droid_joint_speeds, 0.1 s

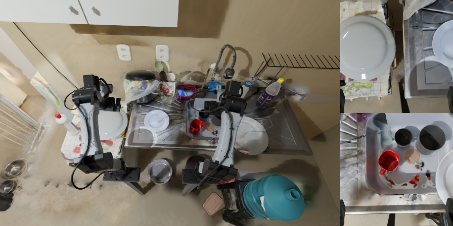R joints -13 76 99 -85 -7 -11, 268 -275 434, 49 0 -87, -2 -100 -1, 98. L joints 13 78 99 -84 6 12, 278 275 421, 45 -1 -89, -1 -100 0, 98. Camera -185 -38 1098, 54 0 -84, 3 -100 2

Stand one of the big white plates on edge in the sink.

[-0.44, -0.02, -0.12, 0.11, -0.55, -0.18, 0.00, 0.00, 0.00, 0.00, 0.00, 0.00, 0.00, 0.00]
